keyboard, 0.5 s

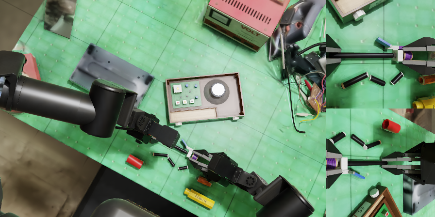R 100 1035 21, -67 64 37, 48 0 88, 17. L -23 1040 86, 33 92 -18, -47 -1 -88, 10. Camera 1059, 0 99 16, 100 0 0

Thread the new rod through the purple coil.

R> d1 x17 L> d14 s7 x10
